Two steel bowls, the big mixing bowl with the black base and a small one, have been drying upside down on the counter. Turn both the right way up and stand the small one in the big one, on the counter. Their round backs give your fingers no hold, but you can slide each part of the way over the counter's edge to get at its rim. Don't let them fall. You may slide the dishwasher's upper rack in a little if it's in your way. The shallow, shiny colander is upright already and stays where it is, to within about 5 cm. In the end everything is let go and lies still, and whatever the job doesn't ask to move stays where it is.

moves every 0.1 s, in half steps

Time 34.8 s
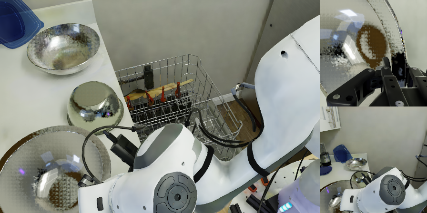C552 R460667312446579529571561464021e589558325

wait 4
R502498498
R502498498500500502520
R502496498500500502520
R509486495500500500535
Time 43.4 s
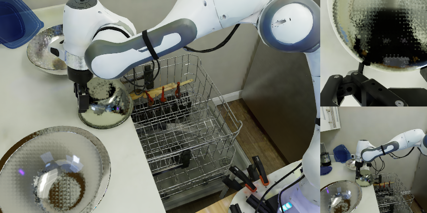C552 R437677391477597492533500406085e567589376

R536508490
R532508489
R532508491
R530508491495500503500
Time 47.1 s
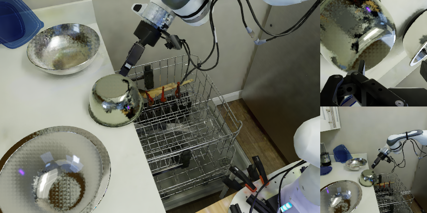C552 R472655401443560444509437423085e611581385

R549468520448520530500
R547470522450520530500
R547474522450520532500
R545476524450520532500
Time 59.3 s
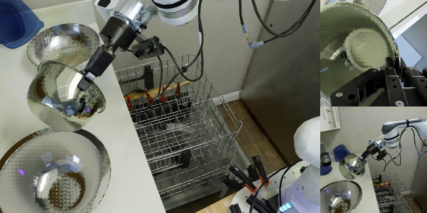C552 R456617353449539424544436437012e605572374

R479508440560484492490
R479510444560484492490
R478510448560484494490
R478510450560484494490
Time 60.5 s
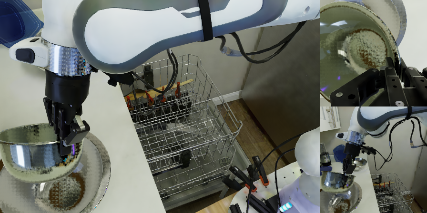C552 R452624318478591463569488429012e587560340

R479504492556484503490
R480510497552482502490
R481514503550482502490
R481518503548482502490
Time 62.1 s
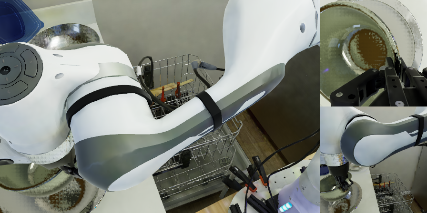C552 R453635316486597519587521455012e577563336

R483504507503500507490
R483504505503500507490
R483504505503500507490
R483504503501500506490
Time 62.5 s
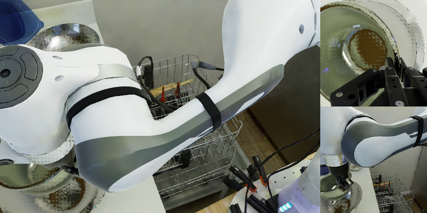C552 R452635317486597521587522455012e577563336

R486504500
R488502498
R492502499
R496502499
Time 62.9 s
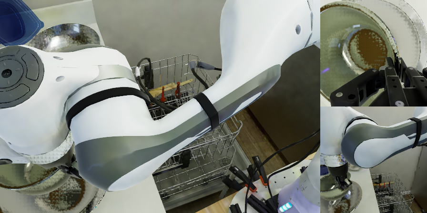C552 R451635316484597520586524455012e576564337

hold
hold
hold
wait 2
R502522502
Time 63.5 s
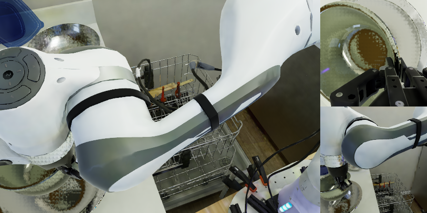C552 R450636316483597520586524456012e576564337

R502546500
R504570501
R504582499
R503586496
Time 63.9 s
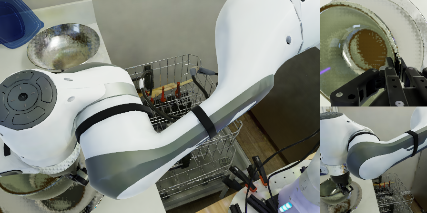C552 R451645317483596521586525456012e575564338

R501586494
R499560494
R499554492
R497546493
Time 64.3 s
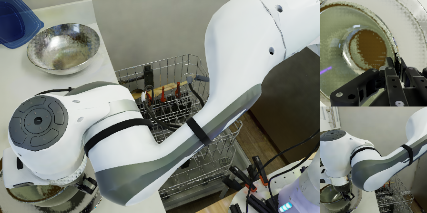C552 R451655317483596521586524456012e573566340

R497542493
R499534494
R499530494
R499526494
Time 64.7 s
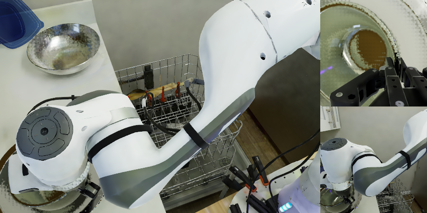C552 R451660317483596520586524456012e572567341

R499524496
R499520494
R499518496
R497518495
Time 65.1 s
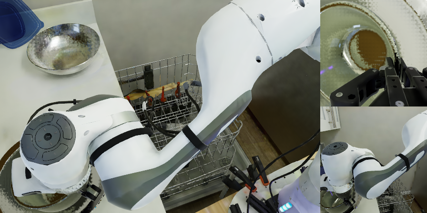C552 R451663317483596520586524456012e571567342

R497520495
R497516493
R499512494
R499506494
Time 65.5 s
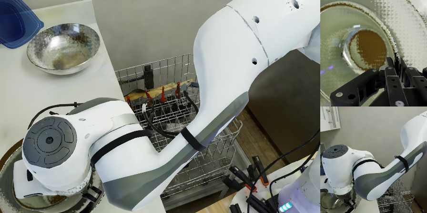C552 R451665316483596520586524456012e570568342

R499502496
R499502496
R499502496
R499502496
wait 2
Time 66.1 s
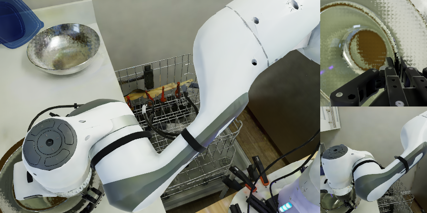C552 R451666316483596520586524456012e570568342

hold
hold
R496500501500500500514
R491498505500500500507
R491488503500500500520
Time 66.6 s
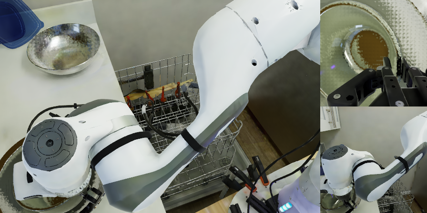C552 R451666316483596521586525456021e570568342

R492480501498500500512
R499454494498500498513
R508432489
R519414483499498496516
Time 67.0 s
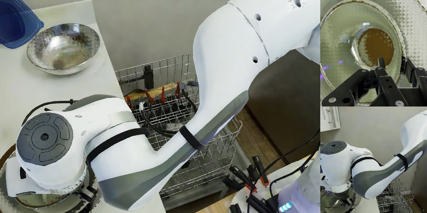C552 R448661315481596520585527455036e570568342

R532402481501498494513
R537400486501498492531
R542402489504498490522
R542408491502498490540
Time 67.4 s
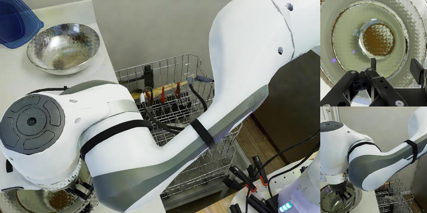C552 R449647312480596520585528455061e574565338

R542412491502498490532
R537440494500498490523
R535464500500498490514
R530486503500498490505
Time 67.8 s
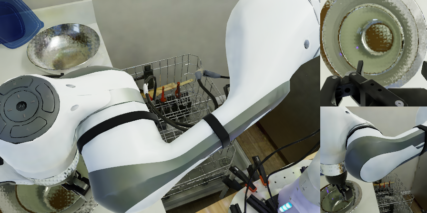C552 R451638310479596521585528455088e578563334

R528496505500496490500
R528498503498496489500
R528498503498496489500
R522498502499498492500
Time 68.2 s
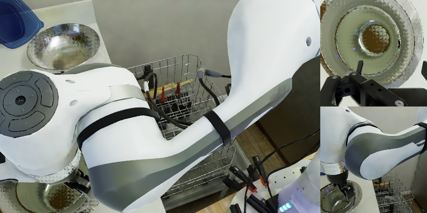C552 R453638311482596520586525456088e578562334

R516496503
R508498499
R504498499
hold
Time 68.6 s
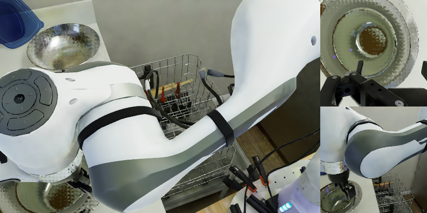C552 R454637311483597520587524456088e579562333

hold
hold
hold
hold
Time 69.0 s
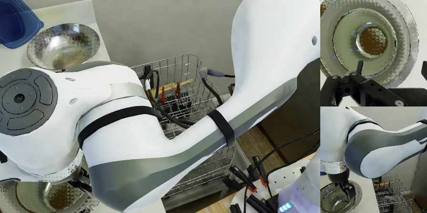C552 R454637311483597520586524456088e579562333

hold
hold
hold
hold
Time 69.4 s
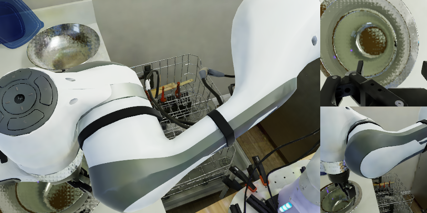C552 R454637311484597520587524456088e579562333

hold
hold
hold
hold
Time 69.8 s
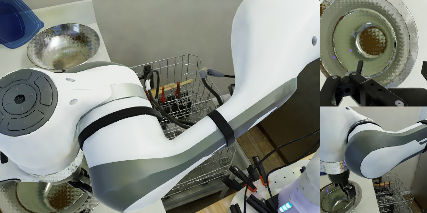C552 R455637311484597520587524456088e579562333

done
